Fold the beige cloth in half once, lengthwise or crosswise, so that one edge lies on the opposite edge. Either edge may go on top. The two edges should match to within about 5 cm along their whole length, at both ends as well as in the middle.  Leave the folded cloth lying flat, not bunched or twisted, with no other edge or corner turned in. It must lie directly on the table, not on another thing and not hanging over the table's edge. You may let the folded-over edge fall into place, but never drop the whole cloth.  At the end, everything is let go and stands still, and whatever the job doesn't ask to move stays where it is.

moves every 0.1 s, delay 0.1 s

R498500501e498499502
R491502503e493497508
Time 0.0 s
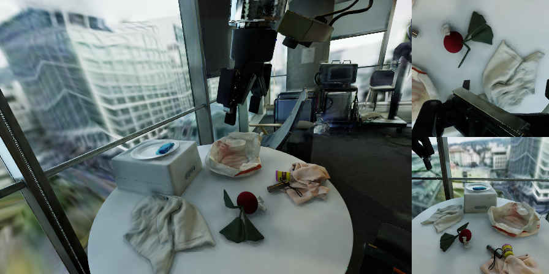C520 R515530340485598516432501426089e620448259

R480505507e485495518
R466508513e475492529
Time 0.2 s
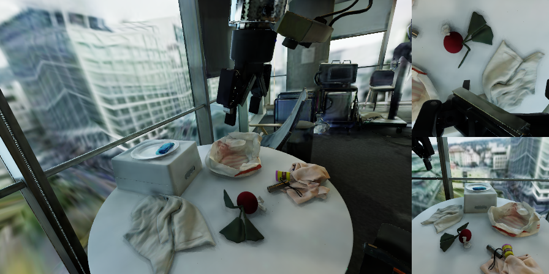C520 R515531340485598515432501426089e619448259

R451513518e463491542
R438519522e450491553
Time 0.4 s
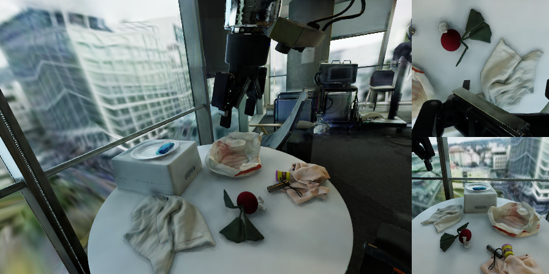C520 R511532341484598515433501426089e617447262

R426528525501501499500e439495561
R417538526e429501566
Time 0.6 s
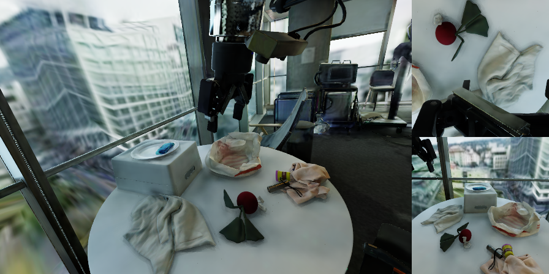C520 R504535343484597516433501426089e611446268

R410548525500502500500e420510569
R405559522e414519568
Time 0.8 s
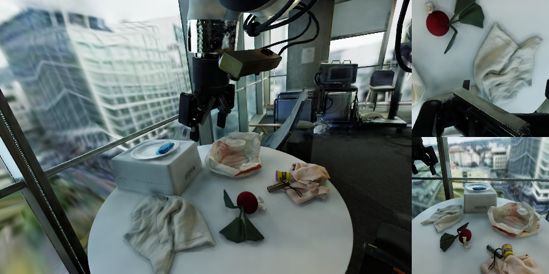C520 R493540345484597517433502426089e603446276

R404568519e410530564
R405577514e409540558
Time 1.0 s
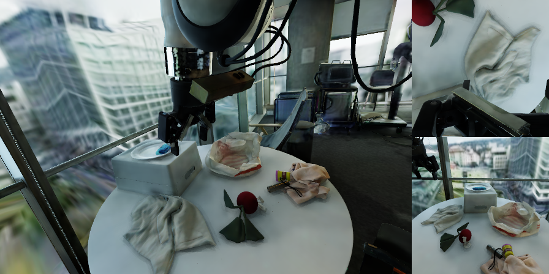C520 R481549347484597516432501426089e592448285

R408584508e410550551
R413589503501501501500e414557542
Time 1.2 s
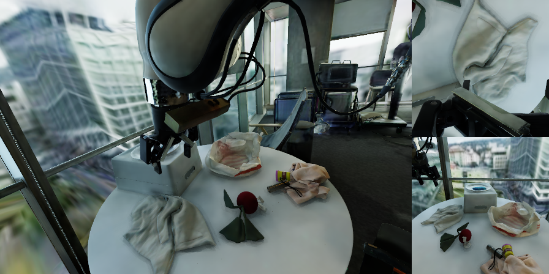C520 R468560347484598515432501426089e579453293

R420591498e420563534
R429590494e428565525
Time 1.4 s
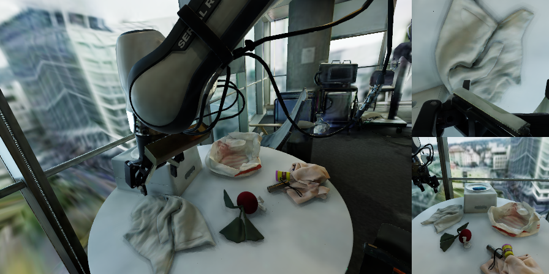C520 R457574345484598515432500426089e568460299

R439585492e437565518
R448576491502501502500e447561512
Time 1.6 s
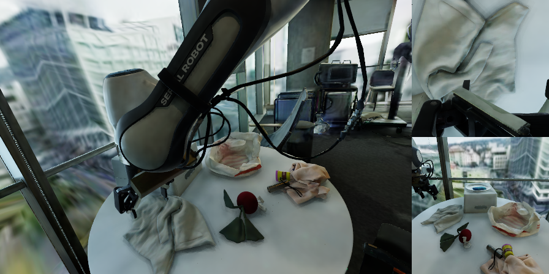C520 R449588342484598514432500426089e558469302

R457565492502501502500e457554507
R466550496503501502500e468544503
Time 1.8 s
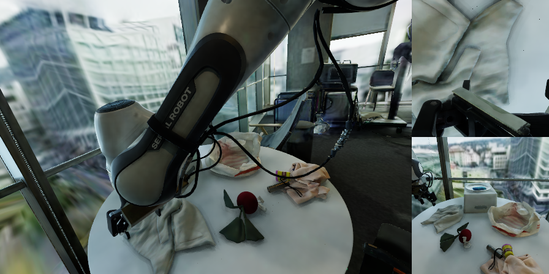C520 R443601339484598514432500426089e550477304

R475531500503501502500e478531501
R482514505503500502500e487518500
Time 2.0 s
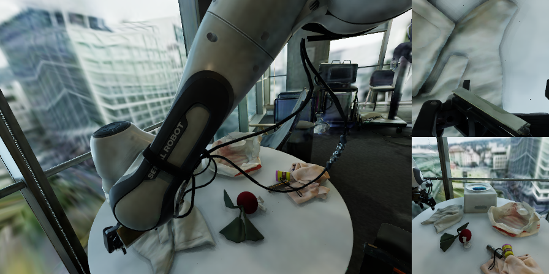C520 R439609337484598514432499426089e546483305

R487502508503500502500
R490495509503501502500
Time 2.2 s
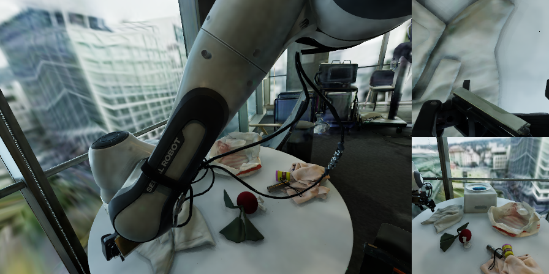C520 R437613336484598514432499426089e544486305

R492494508503500501500
R494496507503500501500
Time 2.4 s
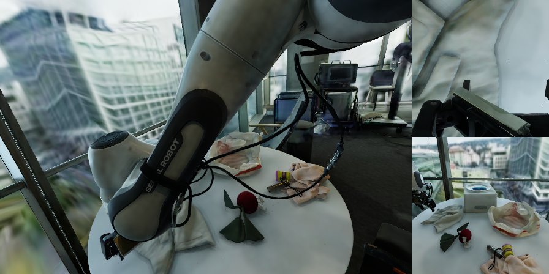C520 R436612337483598514432499426089e544486305

R495497506
R496497506
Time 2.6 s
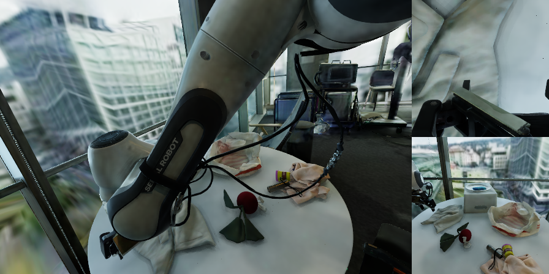C520 R436612337483597514432499426089e543486305

R496498506
R496498506
R496497505
R496497505
R496497505
R496497506
R496497506
R496498505
R496498504
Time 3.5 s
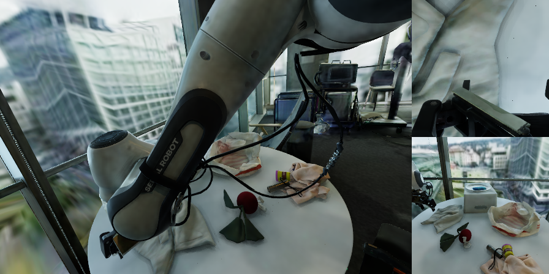C520 R436612338483597515433499426089e543486305

R497499504
R497499504
R497499504
R497499503
R497499503
R497499503
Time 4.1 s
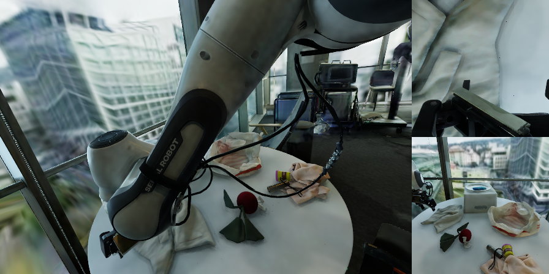C520 R436612338483597515433500426089e543486305

R497499502
R497499503
R497499502
R497499502
R497502503501501500460
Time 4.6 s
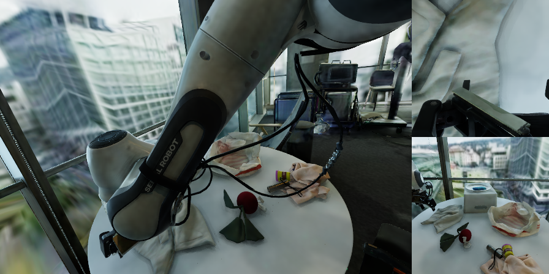C520 R436611338483597515433500426089e543486305

R496505504501501500460
R496506504501501500460
